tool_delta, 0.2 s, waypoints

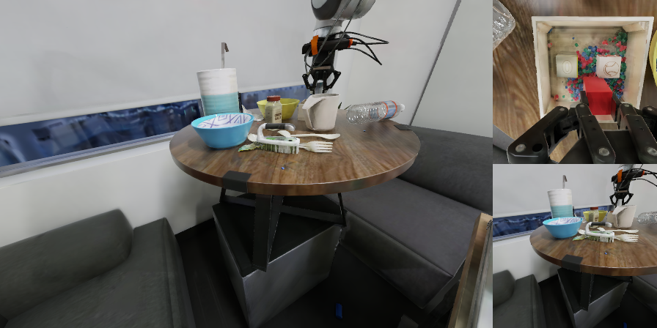R 284 94 709, -1 100 -2, -89 0 45, 29. Camera 168, -3 47 88, 100 7 0

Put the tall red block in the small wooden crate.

R492496513500498499471
